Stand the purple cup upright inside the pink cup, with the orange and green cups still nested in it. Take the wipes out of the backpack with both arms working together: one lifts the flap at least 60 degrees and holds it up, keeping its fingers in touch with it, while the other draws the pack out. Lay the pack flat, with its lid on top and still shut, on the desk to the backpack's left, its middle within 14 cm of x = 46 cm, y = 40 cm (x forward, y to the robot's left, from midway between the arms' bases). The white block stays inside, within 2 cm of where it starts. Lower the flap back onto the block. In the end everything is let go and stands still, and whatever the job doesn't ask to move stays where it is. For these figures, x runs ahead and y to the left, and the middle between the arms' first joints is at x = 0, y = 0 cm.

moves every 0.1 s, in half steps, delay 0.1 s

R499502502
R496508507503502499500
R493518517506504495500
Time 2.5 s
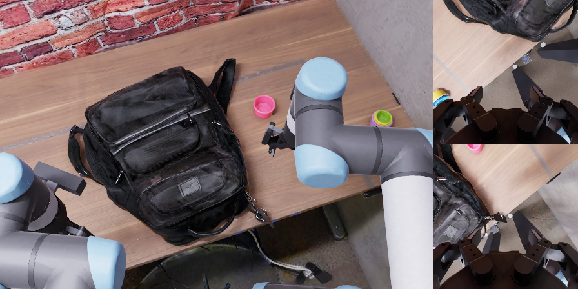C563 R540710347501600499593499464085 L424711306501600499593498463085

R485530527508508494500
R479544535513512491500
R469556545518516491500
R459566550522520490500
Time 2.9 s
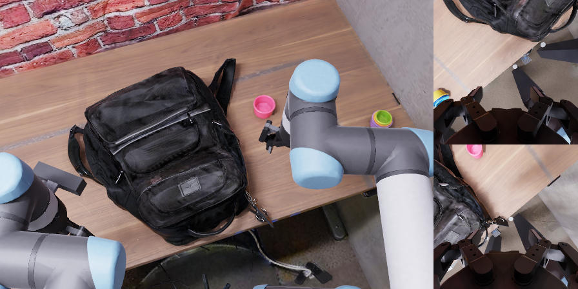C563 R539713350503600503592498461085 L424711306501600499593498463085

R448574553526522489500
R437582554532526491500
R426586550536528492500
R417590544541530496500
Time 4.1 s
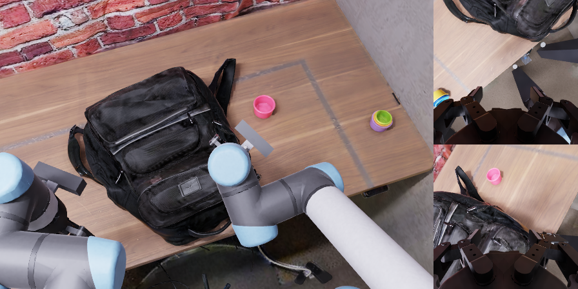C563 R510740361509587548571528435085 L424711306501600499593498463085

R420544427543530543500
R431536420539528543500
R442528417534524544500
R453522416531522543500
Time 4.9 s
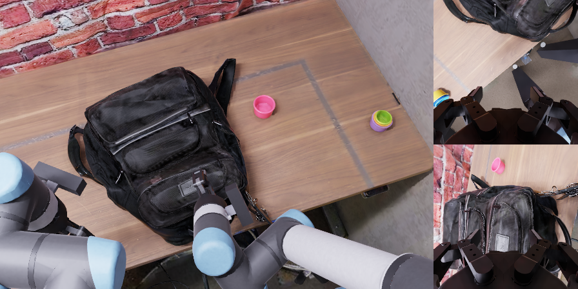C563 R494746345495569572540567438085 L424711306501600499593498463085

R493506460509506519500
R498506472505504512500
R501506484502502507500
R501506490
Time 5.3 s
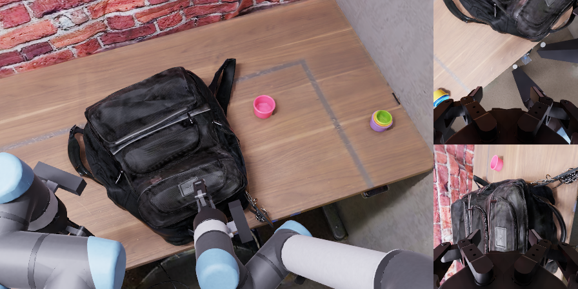C563 R492746340491565575531574440085 L424711306501600499593498463085

R502506494
R504506495
R503504497
R503504497
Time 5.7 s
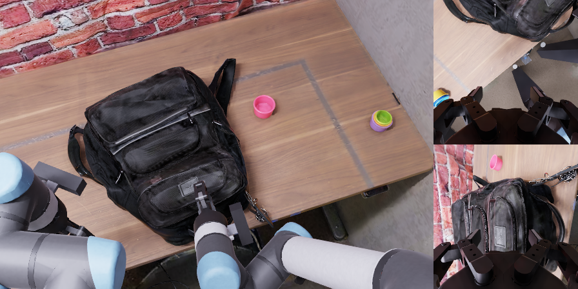C563 R492747339490565576530575440085 L424711306501600499593498463085

hold
hold
hold
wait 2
R498510506 L502504501502502501469
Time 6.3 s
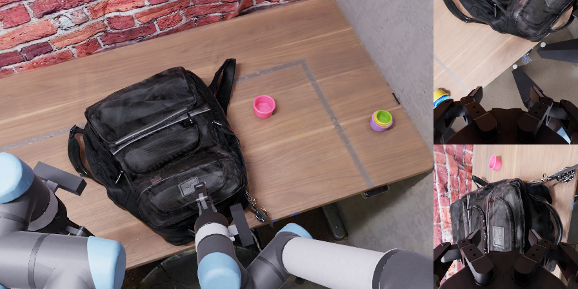C563 R493747339490565576530574440085 L424711306501600499593498463085

R496520511 L503506503504504501469
R497530516 L505510504506506502469
R497534516 L507512504506508500490
R497534522 L509516505508510500479
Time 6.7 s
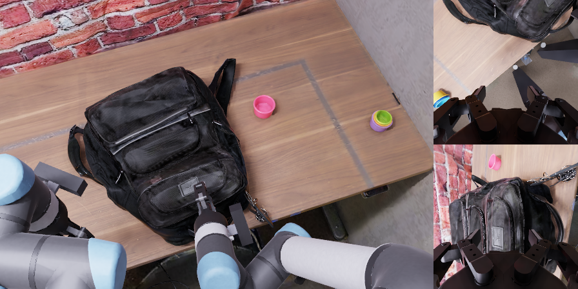C563 R493749340490565576530574440085 L424712306501600500592499462067

R498534527 L510518507510512501495
R497532530 L512522508512514502500
R496530532 L514524509514516502500
R496526532 L514526509516516503500
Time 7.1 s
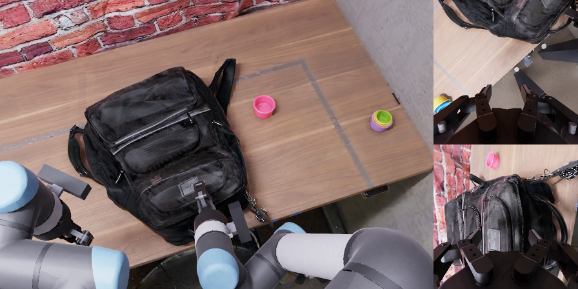C563 R492753342490565576530574440085 L425713307501600503591501458054

R495522530 L514526509516518503500
R496518526 L514526509516518503500
R497514522 L514526510516518503500
R497510518 L514526510516518503500
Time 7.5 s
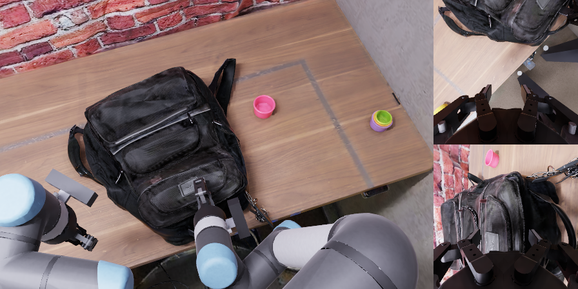C563 R492756345490565575531574440085 L427717308500599510587505452054

R498506514 L515526511516518503500
R496496511 L516526509516518503500
R496486511 L516526509516516503500
R495478509 L516526509514516502500
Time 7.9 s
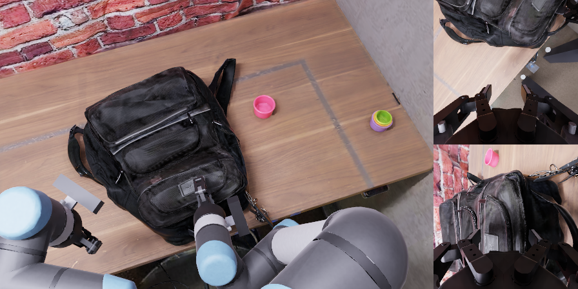C563 R492757347490565575531574440085 L428720310500599517584509446054

R498472508 L514526509514516502500
R498464506 L514526510514518502500
R499458504 L514526510516518503500
R499454504 L515528511516518503500
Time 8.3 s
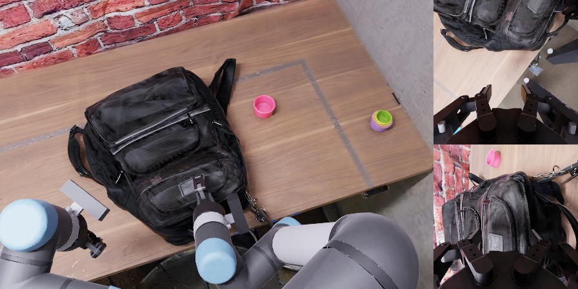C563 R491755347491565575531574440085 L430723311501597523580513441054

R499450504 L516528509516518503500
R498448506 L516528509516518503500
R496456505 L512522508512514502500
R496456507 L512522508512514502500
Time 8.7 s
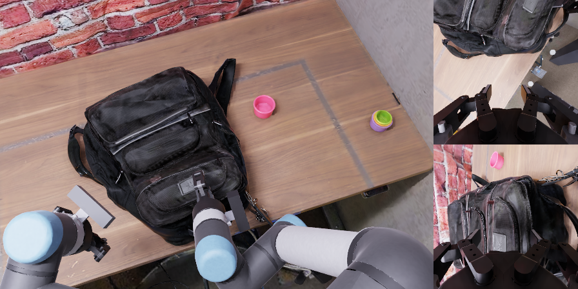C563 R491750347491565575531574440085 L432726312501596529575518437054

R496454507 L512522508514516502500
R495452509501498503500 L514524509514516502500
R495448511499494504500 L516526509516518503500
R493448510498492508500 L516528509516518503500
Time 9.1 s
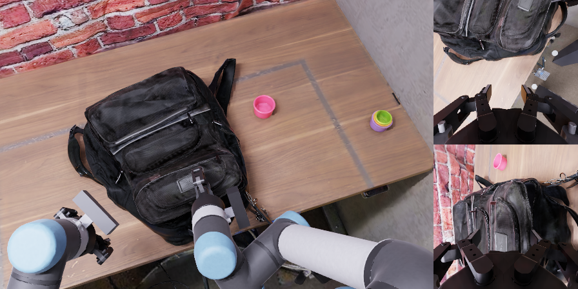C563 R491745348490565575531574440085 L433728313503594534571522433054

R492446512497490510500 L516528509516518503500
R492446512496488511500 L515528511516518503500
R491446514496488511500 L515528511516518503500
R491446516496488511500 L515528511516518501500
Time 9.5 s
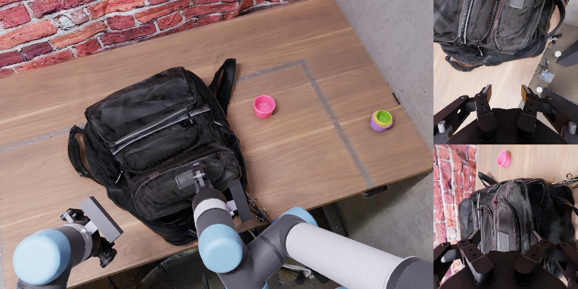C563 R490740349485566574531574440085 L435731314504592540566527430054

R488448517496486511500 L517526512518518501500
R488448519496486511500 L517526512518520501500
R488448519496486511500 L517526512518520503500
R487450521495486511500 L517526512518520503500
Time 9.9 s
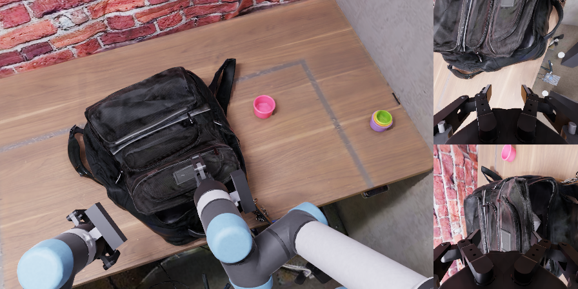C563 R489734350478567571531574440085 L437735316507589546560533427054

R487450521495488511500 L519526512518520503500
R487450523495488511500 L519526512516520503500
R486450525496488511500 L519524514516520503500
R484450524496486511500 L519524514516520503500
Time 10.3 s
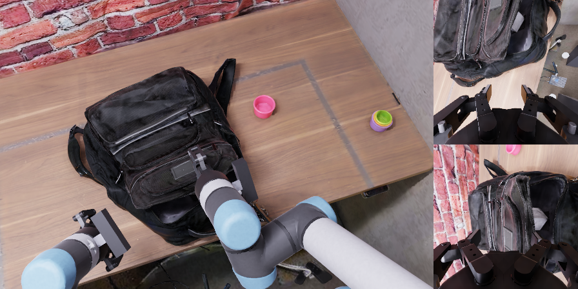C563 R487729353472567568531574440085 L439737317510585552554539426054

R483452526496486511500 L521524515516520503500
R483454526493486510500 L524524518518518503500
R483456528489486509500 L526526523517516505500
R482460530485488508500 L528526525517514507500
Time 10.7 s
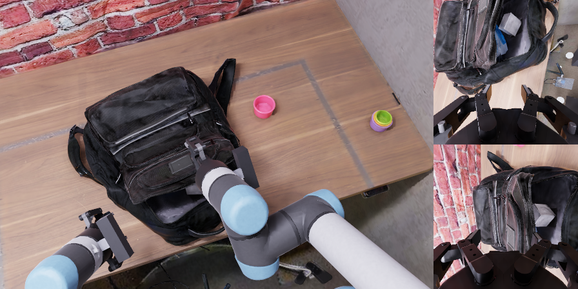C563 R485724355465568565531574440085 L441740319513581557548545424054

R485464529484488505500 L529526528514512509500
R485466527484490505500 L528524530512508510500
R486468525486490504500 L530522530512506510500
R486470525486492504500 L530522532509504511500
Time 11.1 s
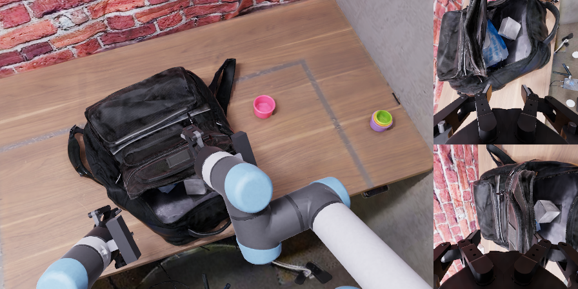C563 R483721358460571558533570437085 L444742323514578561542551425054

R489474522491494503500 L527518529508502509500
R489476522491494503500 L527516529508502509500
R489478522489494503500 L528514532508502509500
R487478523488492505500 L529512534508502509500
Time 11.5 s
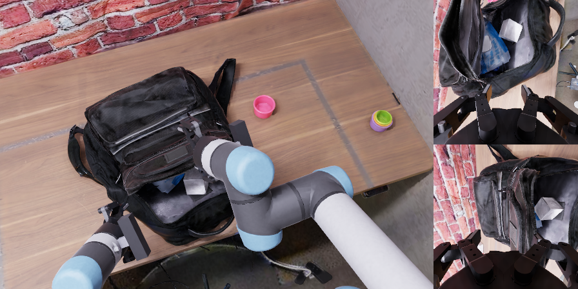C563 R482718361458573553534567434085 L448744327511576564539556427054

R487478523486492504500 L531512537509502511500
R489480522489494503500 L526510531508502509500
R489482522489494503500 L526510531508502509500
R488482524489494503500 L528510532508502509500
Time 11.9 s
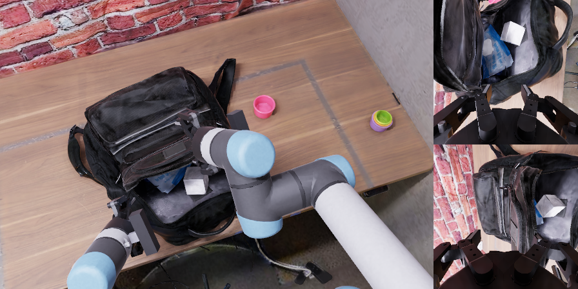C563 R480716363455575548535564432085 L451745330509574566537559428054

R487480523488492505500 L529510534508500509500
R486480525488492505500 L531508537507500511500
R489482522488494505500 L527506534508500509500
R488482524489496503500 L527506534508502509500
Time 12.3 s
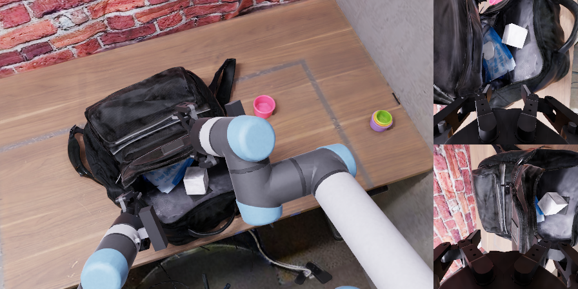C563 R479714365453577543536561430085 L454747335506572569534563430054

R488482524490498499500 L529506534508502509500
R488482526490498499500 L531506537510502509500
R487482527490498497500 L532506539510502509500
R488484524492498498500 L527504534508502509500
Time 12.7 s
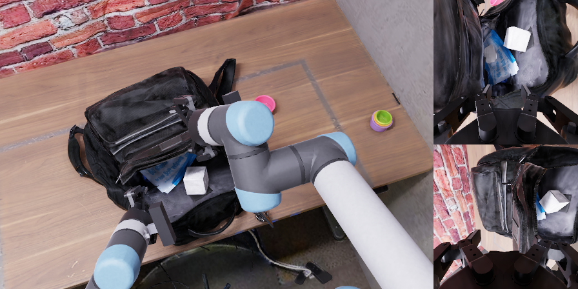C563 R477712368452579538537558427085 L457748339504570571531567432054

R488486524492498498500 L527504534508502509500
R489486522492500498500 L526504531508502509500
R489488522492500498500 L526504531508502509500
R489488522495500496500 L526504531508502507500
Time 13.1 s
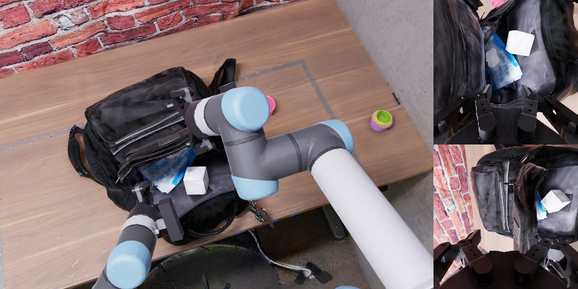C563 R476711371453581535538555425085 L460748343502568573528570434054

R490488520495500496500 L525504529506502506500
R490490518 L523502526506500506500
R491490516494500498500 L518502522505500506500
R493492515 L517502520505500506500
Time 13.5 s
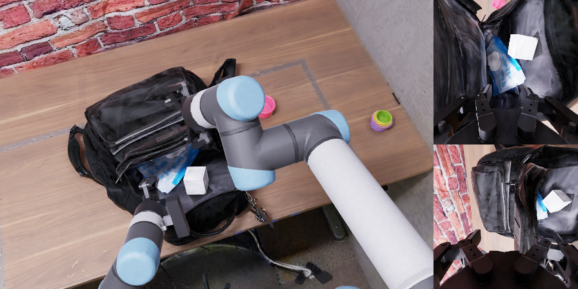C563 R475710373454582533539552424085 L463749346500566575526572436054

R493492515 L516502517505500504500
R494492513496500499500 L516502517
R494492513 L514502517503502503500
R495492511 L514502515
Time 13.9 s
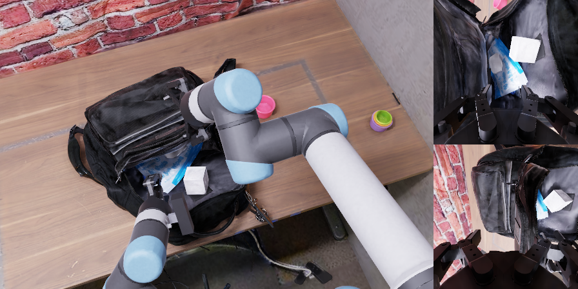C563 R474710374454583532539551423085 L464749348499565576525574438054

R495494511497500497500 L512502514503502503500
R495494509 L513500512
R495494509 L511500512503500503500
R496494507 L511500512
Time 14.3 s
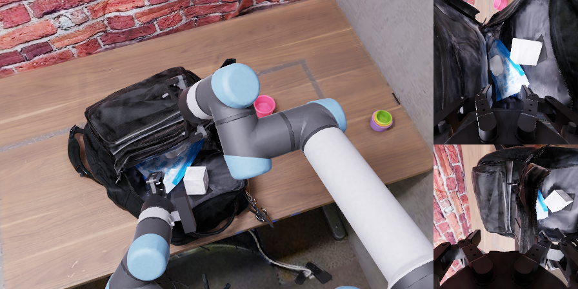C563 R474709375455584531540549423085 L466750349499564577524575438054

R496494507 L510500509
R496496507498500499500 L510500509503500503500
R496496507 L508500509
R496496507 L508500509
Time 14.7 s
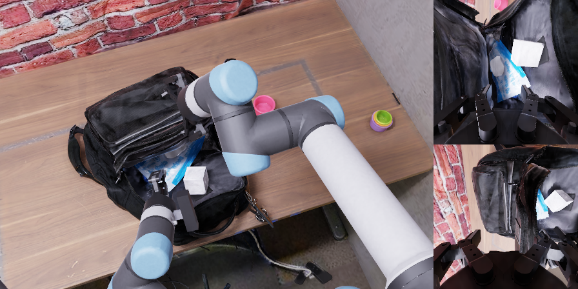C563 R474709376456584530540549422085 L466750350498563577523576439054

R496496507 L508500509
R496494505 L508500507
R496494505498500499500 L508500507501502503500
R498494506 L508500507
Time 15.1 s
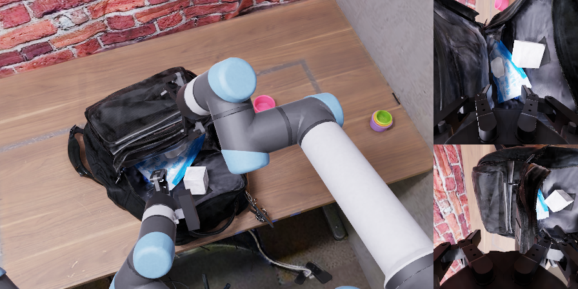C563 R473709377456585530540548422085 L467750351497563578523576439054

R498494506 L508502507
R498496508 L508502509
R498496506 L508500507
R498496506 L506500506
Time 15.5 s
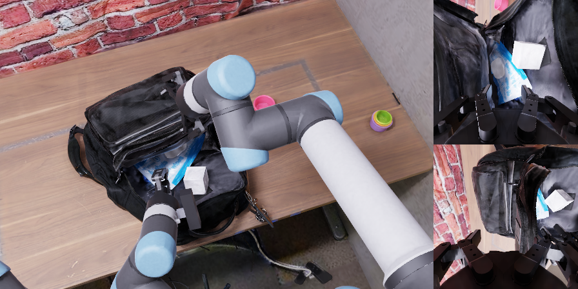C563 R473709377456585529540547422085 L468750352497562578522577439054

R499496504 L505500504
R499496504 L503500503
R499496502
hold
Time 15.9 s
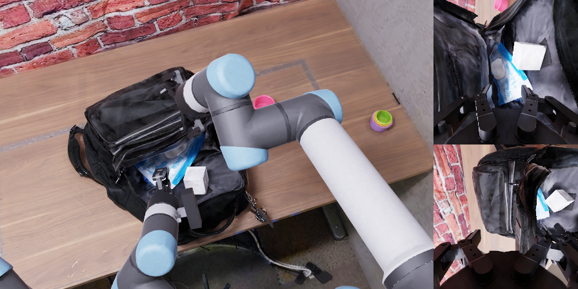C563 R473708378456585529540547422085 L468750352497562578521577440054

hold
hold
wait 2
R500500500498500499460 L503510503497502497500
R500500500498500499460 L504522508492506493500
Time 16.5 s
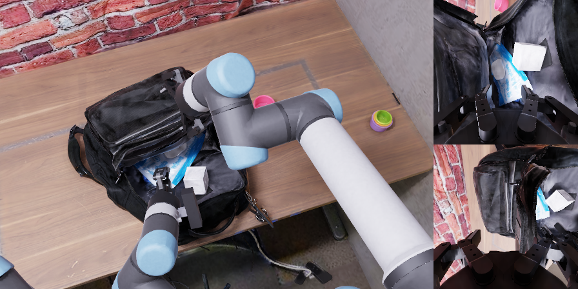C563 R473708378456585529540547422085 L468750353497562578521577440054

R500500500498500499460 L507532513486508491500
L505540516483510488500
R500502500500500500460 L504538514485508489500
R500502500500500500460 L504540516485508489500
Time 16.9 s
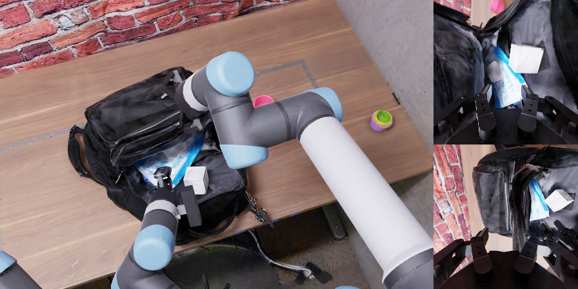C563 R473708378456585528540547421059 L469753354501565576522574436054

R500502500500500500460 L504540516485508489500
R500500500500500500460 L504542516483508488500
R500500500500500500463 L505544516483508488500
R500500500500500500477 L505546516483508488500
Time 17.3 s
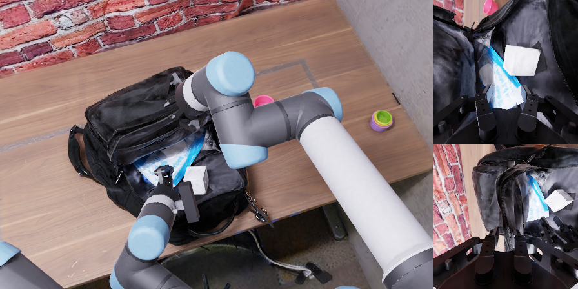C563 R473708378456585528540547421018 L470758356508570571523568430054

R500500500500500500487 L505546518485508489500
R500500500500500500488 L504546520484508491500
R500500500500500500488 L504546520486508491500
L503538518490506493500
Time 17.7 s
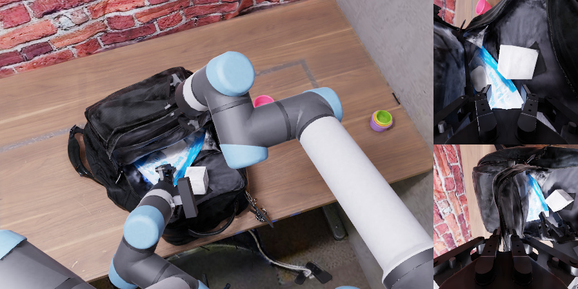C563 R473708378456585528540547421012 L471763358513574565523562425054

L499534523494502494500
L496530528500500494500
L495524524502500494500
L484518524505496497500
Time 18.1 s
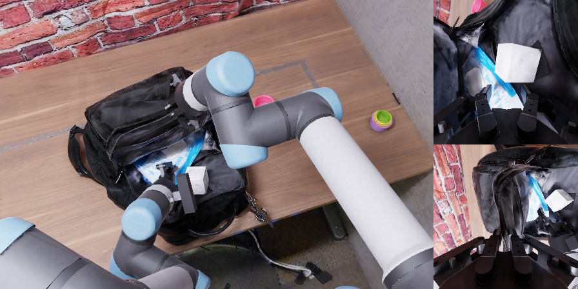C563 R473708378456585528540547421012 L472767361517576563523559423054

L474514523506492500500
L473512519506492502500
L465510518508488502500
L461508519511484504500
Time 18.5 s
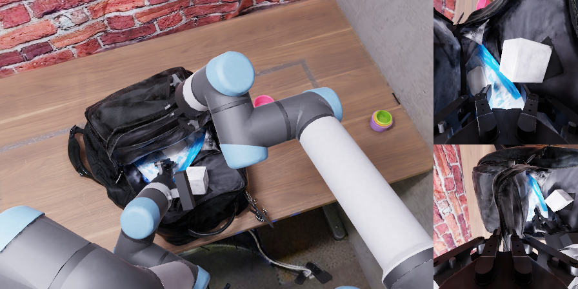C563 R473708378456585528540547421012 L470768364516573566525562425054

L456506522513480504500
L461504519511482505500
L461502519513482506500
L461500517513482504500
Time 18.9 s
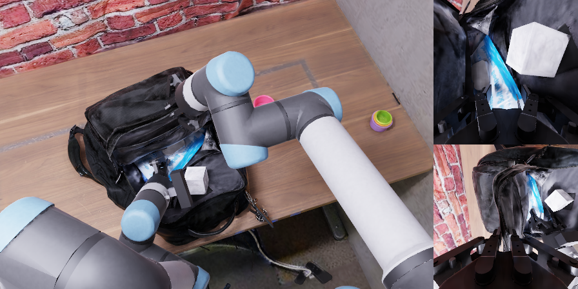C563 R473708378456585528540547421012 L466769367511570571529566430054

L463500518513482504500
L466500517513482504500
L471500512510486503500
L476500511510488503500
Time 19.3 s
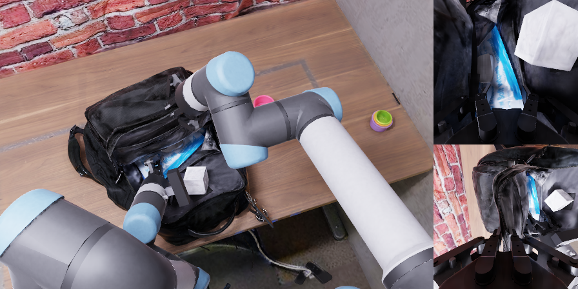C563 R473708378456585528540547421011 L462768369504566575532570436054

L478500510510488503500
L488500511510488503500
L498500512510488503500
L507502513510488503500
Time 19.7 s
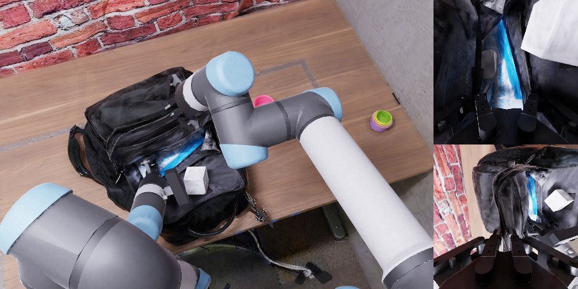C563 R473708378456585528540547421011 L459768371499563578535573441054

L511502512510488503500
L514502510508490502500
L512502508508492502500
L512502508506492502500
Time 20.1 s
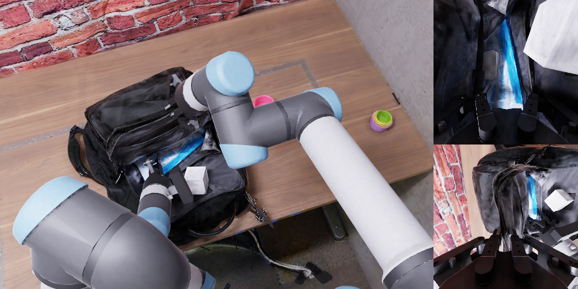C563 R473708378456585528540547421011 L460769372495560580536576446054

L509502505504494499500
L506502506504494499500
L506502506
L504502508504496501500
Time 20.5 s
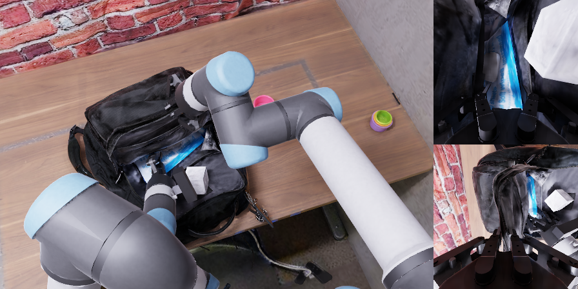C563 R473708378456585528540547421011 L462769373492558581537577448054

L504502508
L504502508504496501500
L504502508
L502502507
